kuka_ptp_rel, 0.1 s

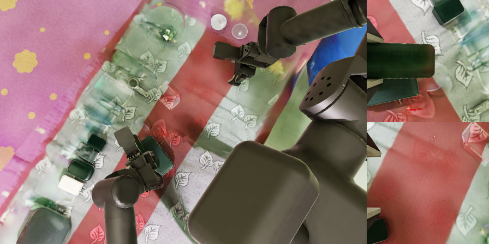R joints -19 -76 71 -102 -66 26 -7, 251 -386 81, 23 13 -96, 48 -88 0, 69. L joints -17 23 -48 -97 75 63 54, 314 45 95, 24 -10 -97, -43 -91 -1, 48. Camera 155 28 1224, 11 -15 -98, -80 -60 0

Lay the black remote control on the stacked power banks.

R: PTP_REL {A1 0.16, A2 -0.34, A3 0.52, A4 2.29, A5 2.88, A6 -2.03, A7 3.37}
R: GRIP(68.2)
L: PTP_REL {A1 1.06, A2 -1.55, A3 0.46, A4 0.46, A5 0.46, A6 -0.87, A7 2.64}
L: GRIP(33.2)
